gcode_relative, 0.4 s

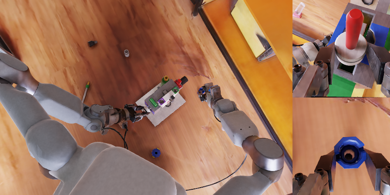R 565 -121 55, 37 36 -86, 69 -72 0, 34. L 291 92 249, 54 -53 -66, 37 85 -38, 36. Camera 122 3 1427, 19 10 -98, 46 -89 0

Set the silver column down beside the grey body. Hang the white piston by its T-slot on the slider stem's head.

T1 G91 G1 X0.0 Y0.0 Z0.0 A0.0 B0.0 C0.0 S0.0
T2 G91 G1 X-2.5 Y1.2 Z0.1 A0.0 B0.0 C0.0 S0.0
